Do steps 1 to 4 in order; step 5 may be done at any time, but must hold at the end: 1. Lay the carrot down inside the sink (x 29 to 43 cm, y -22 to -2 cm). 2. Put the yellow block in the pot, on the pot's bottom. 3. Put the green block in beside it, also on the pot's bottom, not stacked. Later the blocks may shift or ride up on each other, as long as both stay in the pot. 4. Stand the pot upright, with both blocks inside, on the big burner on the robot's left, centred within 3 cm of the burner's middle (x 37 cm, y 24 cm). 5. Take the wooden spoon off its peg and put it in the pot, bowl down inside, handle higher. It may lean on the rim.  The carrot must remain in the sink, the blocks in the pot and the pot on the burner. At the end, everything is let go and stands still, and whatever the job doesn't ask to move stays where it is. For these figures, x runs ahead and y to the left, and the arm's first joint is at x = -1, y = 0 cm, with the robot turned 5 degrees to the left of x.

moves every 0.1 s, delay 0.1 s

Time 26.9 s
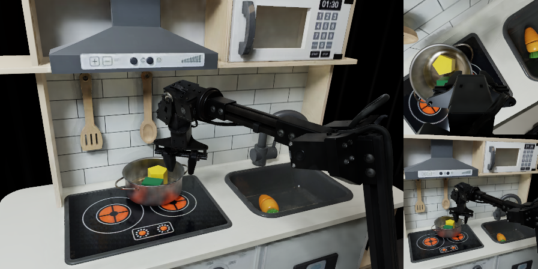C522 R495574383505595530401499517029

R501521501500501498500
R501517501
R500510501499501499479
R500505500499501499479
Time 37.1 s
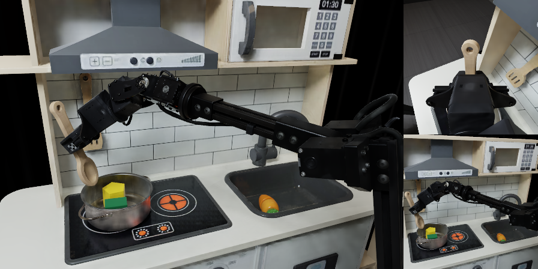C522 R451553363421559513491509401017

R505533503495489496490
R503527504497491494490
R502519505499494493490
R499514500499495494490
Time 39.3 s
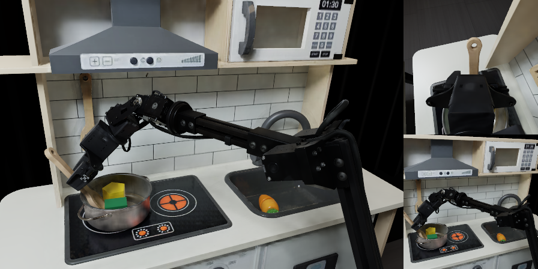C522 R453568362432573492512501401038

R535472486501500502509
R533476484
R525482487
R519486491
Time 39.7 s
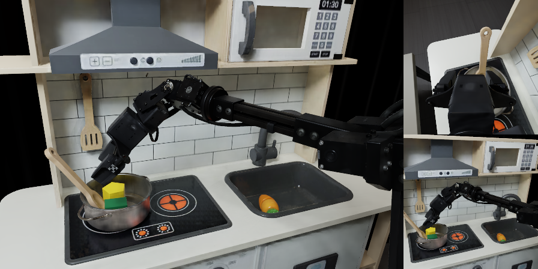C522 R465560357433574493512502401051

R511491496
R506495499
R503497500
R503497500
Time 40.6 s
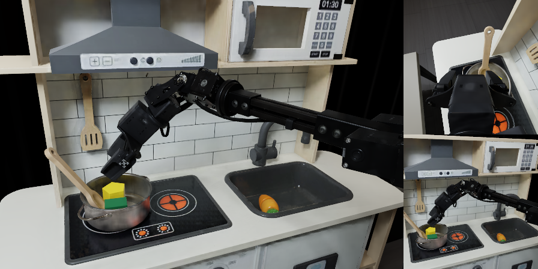C522 R469558355432573494512503401051

hold
hold
hold
hold
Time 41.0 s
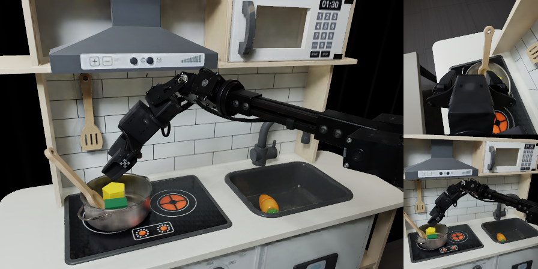C522 R469558355432573494512503401051

hold
hold
hold
hold
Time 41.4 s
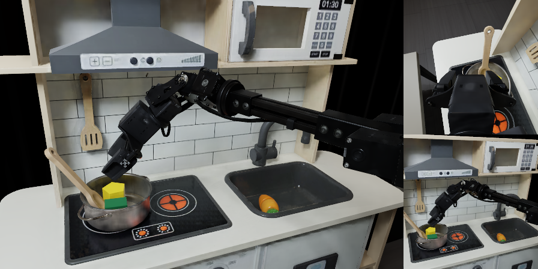C522 R469558355432573494512503401051

hold
hold
hold
hold
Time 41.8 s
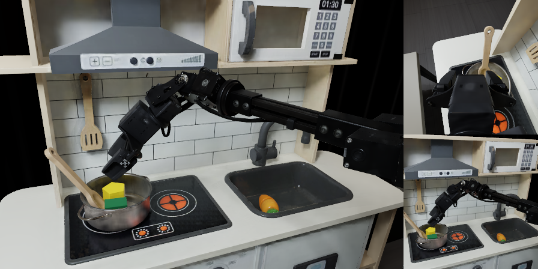C522 R469558355432573494512503401051

done
